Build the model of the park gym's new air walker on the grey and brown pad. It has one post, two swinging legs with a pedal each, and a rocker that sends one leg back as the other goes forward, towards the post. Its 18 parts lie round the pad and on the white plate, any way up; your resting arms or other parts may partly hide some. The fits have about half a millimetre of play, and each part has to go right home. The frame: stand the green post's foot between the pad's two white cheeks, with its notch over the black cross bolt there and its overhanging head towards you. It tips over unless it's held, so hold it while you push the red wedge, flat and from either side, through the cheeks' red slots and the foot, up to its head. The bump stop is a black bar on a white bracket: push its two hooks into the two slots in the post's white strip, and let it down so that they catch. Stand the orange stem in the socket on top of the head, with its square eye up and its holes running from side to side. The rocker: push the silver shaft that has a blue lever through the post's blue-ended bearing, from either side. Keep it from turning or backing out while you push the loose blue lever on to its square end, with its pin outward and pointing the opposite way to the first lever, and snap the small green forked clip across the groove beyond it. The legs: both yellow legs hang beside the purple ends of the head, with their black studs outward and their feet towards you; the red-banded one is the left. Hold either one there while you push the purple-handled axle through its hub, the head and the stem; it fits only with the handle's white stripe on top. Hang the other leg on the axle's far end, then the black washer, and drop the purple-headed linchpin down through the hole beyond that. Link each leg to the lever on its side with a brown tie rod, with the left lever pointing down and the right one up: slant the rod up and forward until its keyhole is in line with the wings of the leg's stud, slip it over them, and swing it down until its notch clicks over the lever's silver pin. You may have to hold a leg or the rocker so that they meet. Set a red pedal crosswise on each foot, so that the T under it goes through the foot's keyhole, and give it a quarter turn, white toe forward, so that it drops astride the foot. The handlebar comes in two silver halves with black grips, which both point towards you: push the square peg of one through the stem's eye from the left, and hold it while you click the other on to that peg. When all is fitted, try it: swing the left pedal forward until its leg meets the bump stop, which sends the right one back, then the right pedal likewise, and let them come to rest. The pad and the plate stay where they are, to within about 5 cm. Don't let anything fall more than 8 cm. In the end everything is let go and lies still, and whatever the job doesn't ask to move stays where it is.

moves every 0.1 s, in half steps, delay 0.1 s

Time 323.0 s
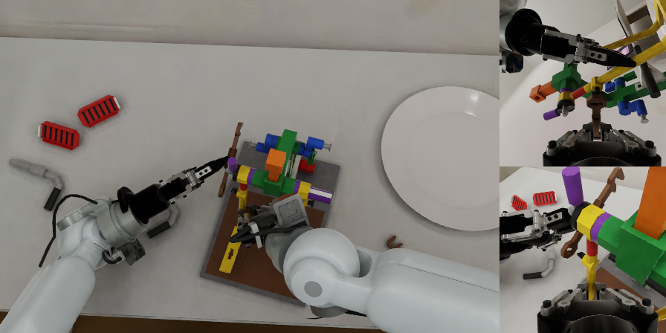C565 R499746344463576554588510547012e611672272 L496722357586464536515585550013e415707250

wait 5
L502500500
L504500500500498498490
L506498502500496496490
L506500502
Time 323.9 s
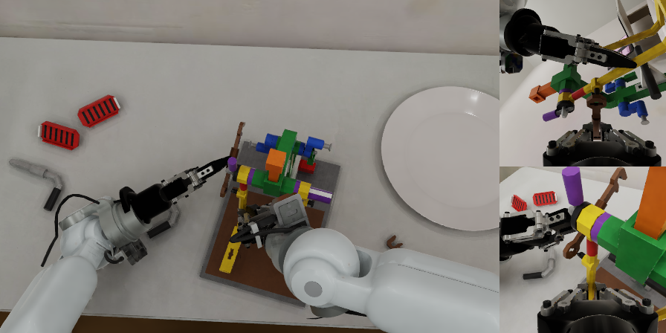C565 R499746344463576554588510547012e611672272 L497722357586463536515585550013e416708250

hold
hold
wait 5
L506498500
L512498497502498498490
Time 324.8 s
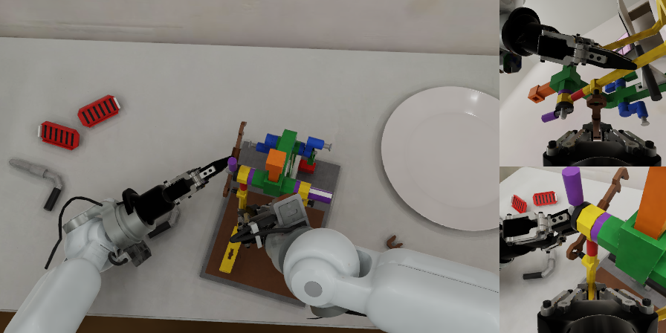C565 R499746344463576554588510547012e611672272 L498722357585463537515585550013e417708249

L510498497
L512500495
L512500495
L510500495
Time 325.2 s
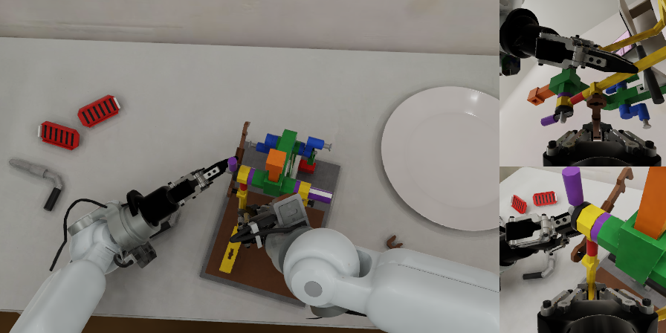C565 R499746344463576554588510547012e611672272 L499722357584462538516585551013e418709249

L506500498
hold
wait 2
R500500500500500500523 L508500497
R500500500500500500523 L512500497
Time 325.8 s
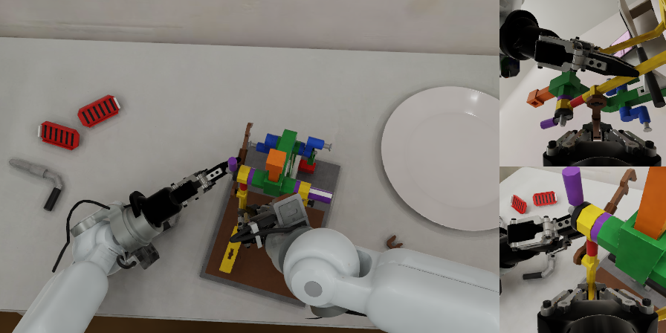C565 R499746344463576554588510547013e611672272 L500722357584462538516585551013e418709248

R500500500500500500520 L510502497494500502490
R500500500500500500506 L506504500490500503490
R500500500e503486508 L500502500494500502490
R500500500e503486508
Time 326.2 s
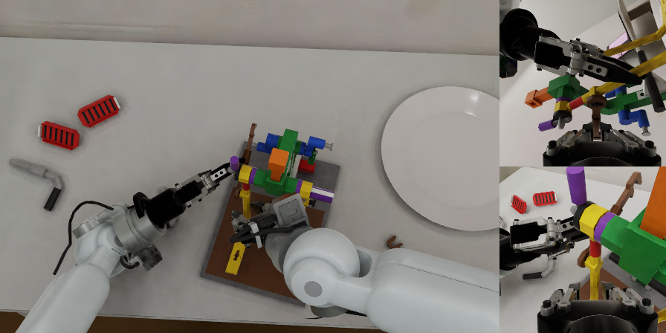C565 R499746344463576554588510547033e611672272 L502722356585464539515587548013e418709247

L500504502492500503490
L500506504486500505490
R505496488 L500508504486500505490
R513488479 L500510504486500505490
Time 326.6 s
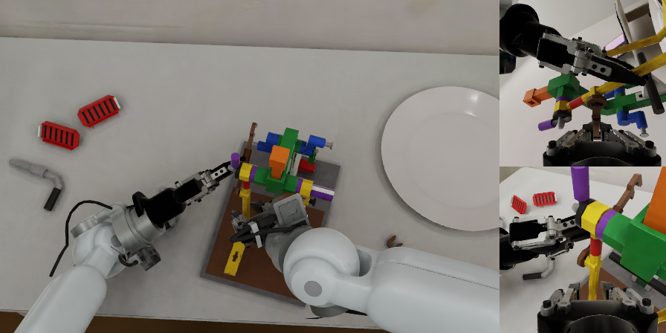C565 R499745344463576554588510547033e612670273 L502722357585467541514589543013e417709245

R520480469e527474490 L500514504486500505490
R524478466e529470490 L500514504486500507490
R519482479 L500514504490498507490
R517486483 L500516506488498507490
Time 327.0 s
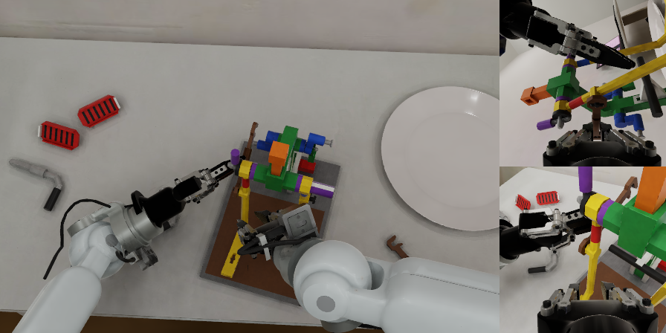C565 R502742338462576553587510547033e615667271 L502723357586472543512593535012e415709243

R515486481 L500518506486500507490e480490501
R511490485 L500518506490500507490e478488505
R508496493 L500520506490500507490
R504500500 L501522508486498507490
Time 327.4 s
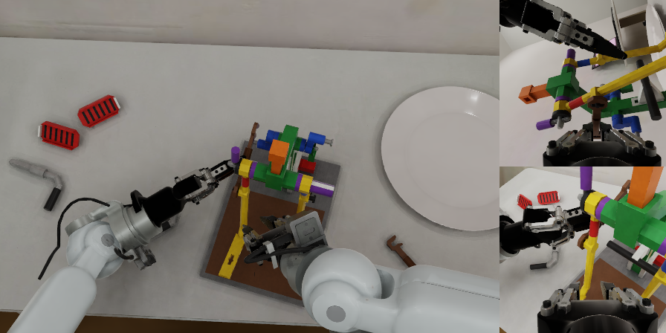C565 R504740335462576553587510547033e618665269 L502723358586476544512595529012e412708243

L501524508485498509490
Re501486508 L498524506483498509490e476488500
Re501484508 L498526504483498509490e472484504
L500526504485500511490
